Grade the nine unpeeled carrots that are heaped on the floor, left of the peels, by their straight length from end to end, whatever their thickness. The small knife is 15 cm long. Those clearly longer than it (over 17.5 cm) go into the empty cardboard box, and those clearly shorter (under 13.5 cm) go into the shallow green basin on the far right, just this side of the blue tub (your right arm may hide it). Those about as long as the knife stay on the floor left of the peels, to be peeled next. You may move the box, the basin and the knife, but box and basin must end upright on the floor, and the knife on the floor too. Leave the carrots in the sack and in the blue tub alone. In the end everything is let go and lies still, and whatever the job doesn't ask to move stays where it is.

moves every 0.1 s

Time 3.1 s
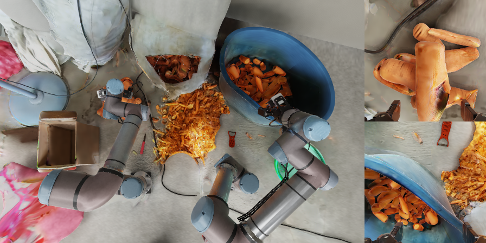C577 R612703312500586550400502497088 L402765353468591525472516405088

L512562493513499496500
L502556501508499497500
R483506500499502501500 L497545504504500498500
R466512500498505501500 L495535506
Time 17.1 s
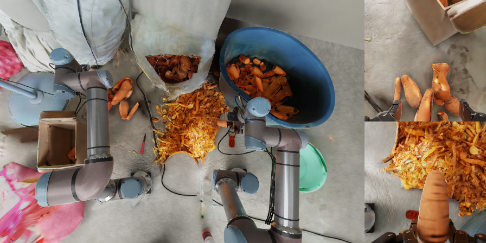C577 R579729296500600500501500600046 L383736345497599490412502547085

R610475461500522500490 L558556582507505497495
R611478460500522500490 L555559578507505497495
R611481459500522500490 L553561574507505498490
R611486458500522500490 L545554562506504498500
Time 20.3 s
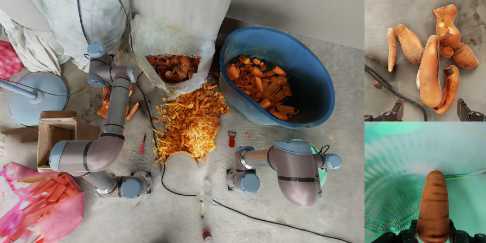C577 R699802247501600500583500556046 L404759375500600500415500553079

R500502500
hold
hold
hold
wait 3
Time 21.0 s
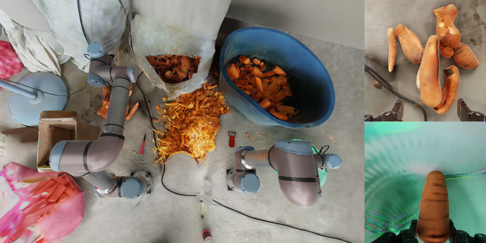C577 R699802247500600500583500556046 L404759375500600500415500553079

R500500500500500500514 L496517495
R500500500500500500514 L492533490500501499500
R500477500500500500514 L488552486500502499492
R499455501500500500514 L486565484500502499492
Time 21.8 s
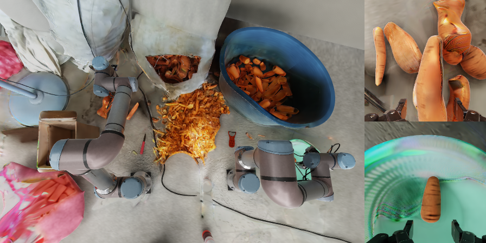C577 R698780248501600500580499561060 L401780370500600500416500554071

R477366510501483496500 L498540498
R470365513501482496500 L499534499
R451375522502481495500 L499532499
R435385529502480495500 L499530499
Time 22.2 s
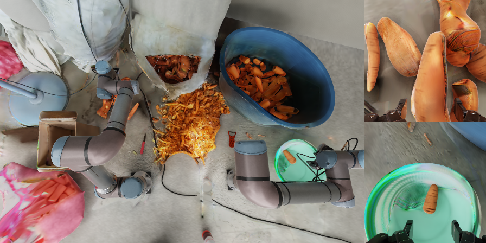C577 R691749251504600501570496571060 L401789370500600500416500554071

R414407539502480495500 L499529500
R399425545502480495500 L499528500
R387444550502481495500 L499521500
R380456552502481496500 L499515500
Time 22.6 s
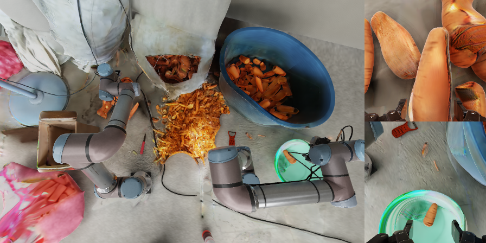C577 R669729262507600504557493582060 L401795370500600500416500554071

R376468552502482496500 L499508500500500500460
R373476552501482496500 L499504500500500500460
R371485550502481496500 L500501500500500500460
R370492548503479496500 L500498500
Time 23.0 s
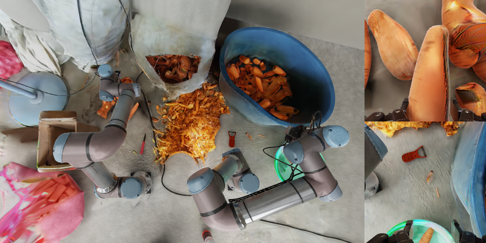C577 R639723276510599506543490590060 L400796370500600500416500554061

R369500546504477496500 L501498499500500500460
R368507544505475496500 L501498499500500500460
R368514542505474496500 L500478499500500500460
R368520541506473496500 L500458498
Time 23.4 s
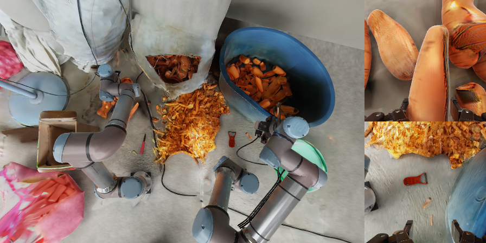C577 R608724287511599512524486596060 L400796370500600500416500554061

R368526540505473497500 L497432493
R367529539505473497500 L493410490
R367531539505473497500 L487396480
R366532538505473497500 L482388471
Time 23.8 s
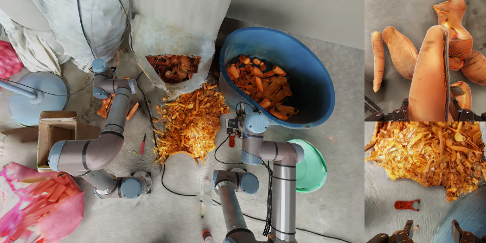C577 R577730298511598519501481598060 L399778367500600499416500554061

R366532539506473497500 L478384464
R366532539506473497500 L476382460
R367532541506474497500 L472383454
R367532542506474497500 L470385450500501500490
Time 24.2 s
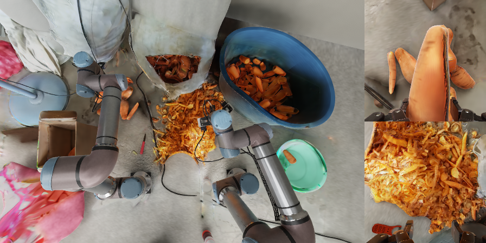C577 R546738308508596525479477595060 L393751358500600499416500554061

R368533543505476498500 L463397438
R369534545505478499500 L456408428
R370535546505479499500 L449430415
R370536548505481500500 L443448406
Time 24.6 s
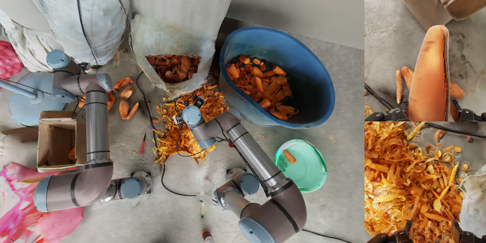C577 R515745319504595530461474588060 L382730342500600499417500555061

R371536549505481500500 L440468400501501500490
R372537550505481500500 L438483395
R372537551504482500500 L437492393
R373537551504482501500 L437497392
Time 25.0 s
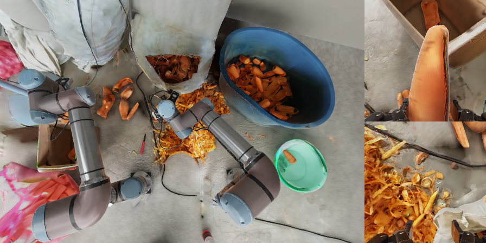C577 R484754332499594534448471580060 L367724318500600500417500556061

R373537552504482501500 L437500392500501500490
R374537552504482501500 L437501392
R374538552504482501500 L437502394
R374538551504482500500 L437502395
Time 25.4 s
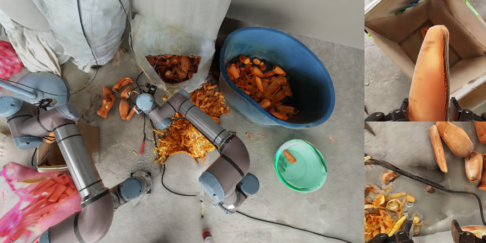C577 R454762345493593537437468570060 L351725293500600499417501556061

R375538550504482500500 L446501408
R377537549504482500500 L454501421501501500490
R393533542504484500500 L469499445
R409528536503486501500 L482498465
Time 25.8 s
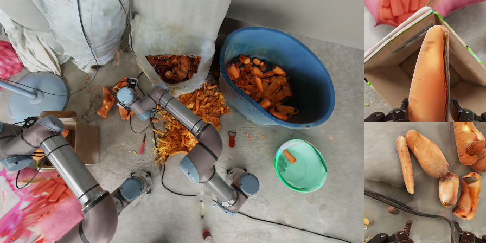C577 R425770358488592538427466559060 L339726273500600499418501557061

R438520523502491501500 L491498481
R461514514501494500500 L497497491
R479508507501497500500 L499497496
R490505503 L500497498
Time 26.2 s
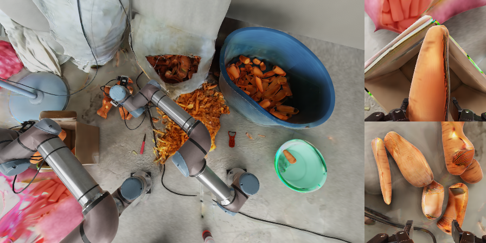C577 R413774362485591539424464554060 L337726270501600500418501557061

R495503501 L501497499
R497502500 L501498500
R499501499 L501498500
hold
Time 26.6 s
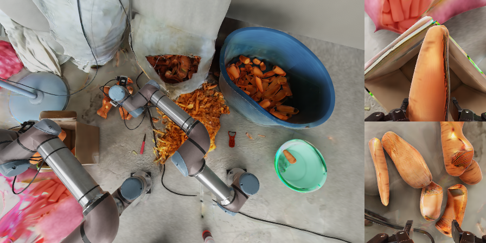C577 R412775362485591539423464554060 L337726270500600500418500557061

hold
hold
hold
hold
hold
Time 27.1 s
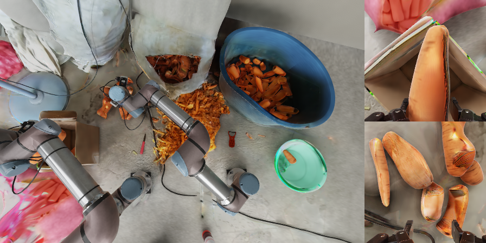C577 R412776362485591539423465554060 L337725270500600500418500557061

R500497501
R500496501
R499496501
R499497501
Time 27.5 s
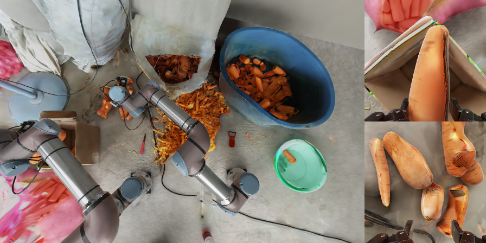C577 R412775362485591539423465554060 L337725270500600500418500557061

R499498501
hold
hold
hold
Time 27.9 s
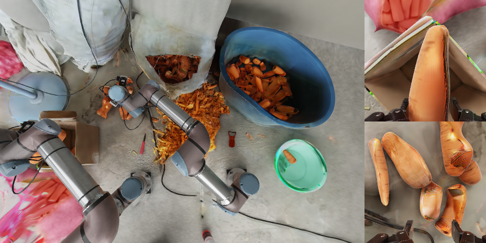C577 R412774362485591539424464554060 L337726270500600500418500557061

R501502500
R501503500
R501503500
R497514502498499502508 L498517498
R493525504497498504508 L496533497
R488537506496497506513 L496556496
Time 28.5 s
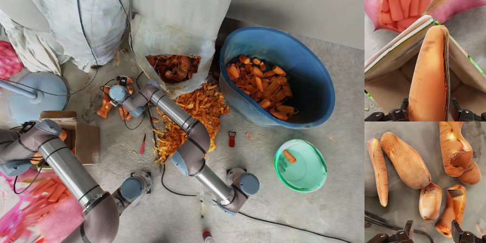C577 R411776363483591538424463553064 L337729270500600500418500557061

R485548508495497507513 L497573496
R486546508496497507509 L498586497
R487542507496497507508 L499594498
R491531505497498505500 L500599498
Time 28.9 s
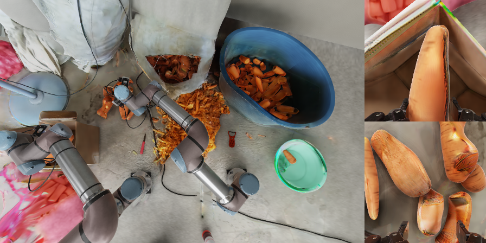C577 R408786365477591535425461553074 L336748269500600500418500557061

R494521503498499503500 L501602498
R497513502 L501596498
R499508501 L502590498
R499504501 L502575498
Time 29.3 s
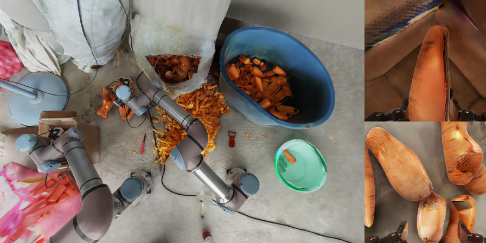C577 R407790365475591533425460553076 L336771269500600500418500557061

R499502500 L502561499
L501549499
L501541499
L501535499
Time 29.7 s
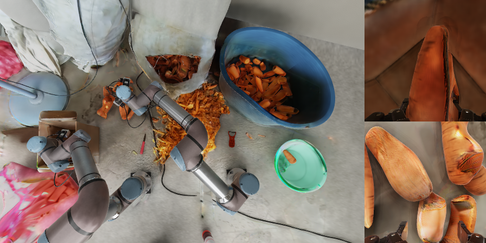C577 R407790365475591533425460553076 L336784269500600500418500557061

L501532499
L501523500
L501516500
L500509500499500500514
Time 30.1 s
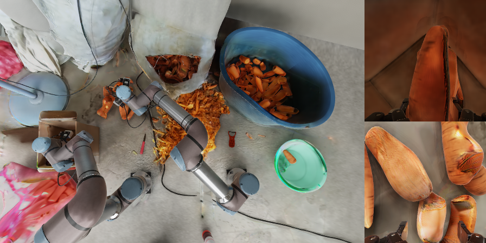C577 R407790365475591533425460553076 L336790269500600500418500557061

R500499500 L500504500499500500512
L500502500499500500512
L501500500499500500512
L501483500500500500510
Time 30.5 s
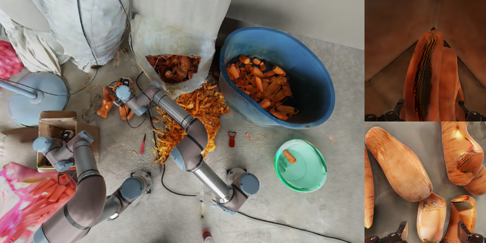C577 R407790365475591533425460553076 L336791269500600499418501557074

R501500500 L501466500
L500441500
L500421500
L500404500
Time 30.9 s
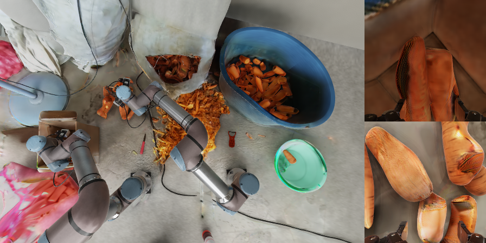C577 R407791365475591533425460553076 L336779269500600499418500557074

L500391500
L501384499
L501380499
R500498501 L502390498
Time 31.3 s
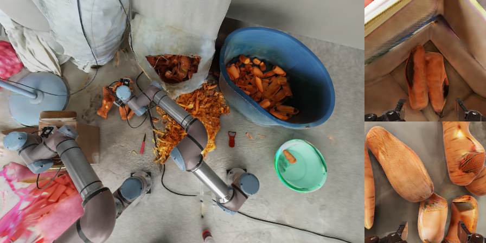C577 R407791365475591533425460553076 L336753269500600499418500557074

R500498501 L502400498
L502428498
L502453498
L501473498
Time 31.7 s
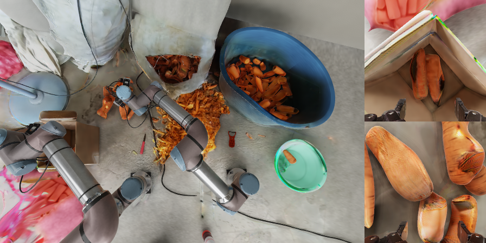C577 R407791365475591533425460553076 L336734269500600500418500557074

L501486499
L501493499
L501496499
L501498499
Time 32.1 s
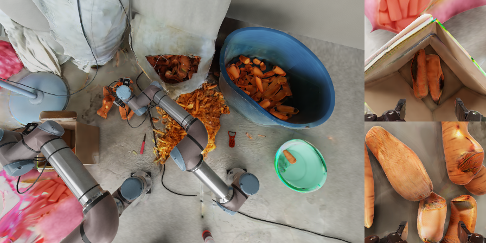C577 R407790365475591533425460553076 L336732269500600500418500557074

L500499500
hold
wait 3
R497503502496501501500
R494504504493503502500
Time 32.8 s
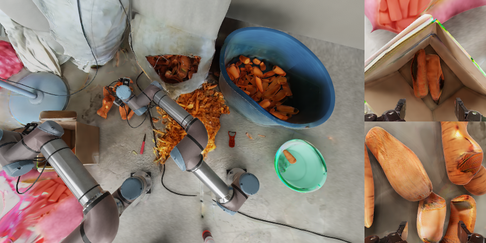C577 R407790366475591533426460553076 L336731269500600500418500557074

R492514507493503502500
R491526509494502501500
R492528508496501500500
R493528507
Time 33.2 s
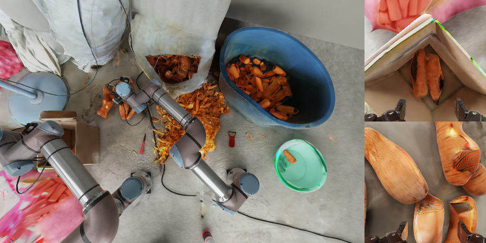C577 R405793367474592529427462557076 L336731269500600500418500557074

R494526506
R495524506
R496523506
R496523506
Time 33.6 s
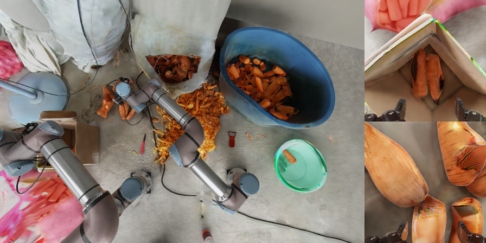C577 R403798369474592528427462557076 L336731269500600500418500557074

R496523505
R496523505
R496522505 L507499515
R496522505 L514498530
